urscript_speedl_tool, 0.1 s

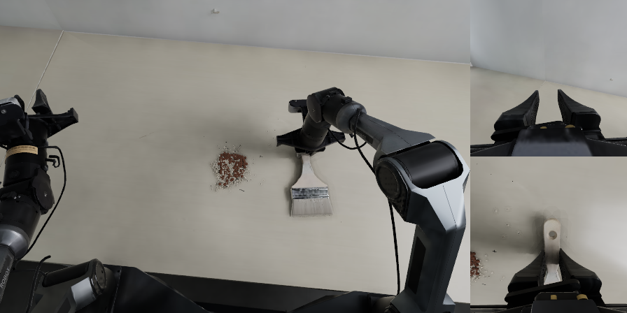R 187 771 387, 0 100 2, 100 0 6, 23. L -381 512 363, -30 16 94, 95 -1 31, 35. Camera 790, 1 90 43, 100 -1 0

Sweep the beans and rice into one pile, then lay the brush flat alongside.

speedl(in_tool([-0.005, -0.004, 0.003, 0.00, 0.00, 0.00]), a=5) # right
rq_move(255) # right
speedl(in_tool([0.000, 0.000, 0.000, 0.00, 0.00, 0.00]), a=5) # left
rq_move(164) # left
